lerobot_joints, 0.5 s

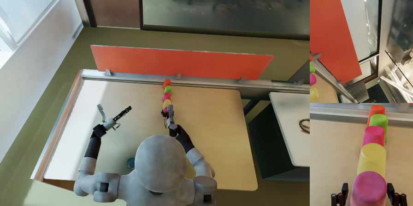R joints 35 15 -48 -66 45 15 -27, 652 -72 69, 90 15 -42, 17 -99 1, 69. L joints -12 39 10 -83 -102 38 -32, 531 214 273, 67 -72 19, -39 -12 91, 69. Camera -100 22 1344, 54 1 -84, 6 -100 3
{"right_j1.pos": 35.5, "right_j2.pos": 15.4, "right_j3.pos": -47.9, "right_j4.pos": -65.8, "right_j5.pos": 45.1, "right_j6.pos": 15.5, "right_j7.pos": -27.2, "right_grip.pos": 99, "left_j1.pos": -12.3, "left_j2.pos": 38.9, "left_j3.pos": 9.6, "left_j4.pos": -82.5, "left_j5.pos": -101.6, "left_j6.pos": 37.9, "left_j7.pos": -31.7, "left_grip.pos": 99}

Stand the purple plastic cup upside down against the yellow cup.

{"right_j1.pos": 28.7, "right_j2.pos": 23.6, "right_j3.pos": -42.9, "right_j4.pos": -93.1, "right_j5.pos": 51.5, "right_j6.pos": 29.6, "right_j7.pos": -39.1, "right_grip.pos": 100, "left_j1.pos": -12.3, "left_j2.pos": 38.9, "left_j3.pos": 9.6, "left_j4.pos": -82.5, "left_j5.pos": -101.6, "left_j6.pos": 37.9, "left_j7.pos": -31.7, "left_grip.pos": 100}
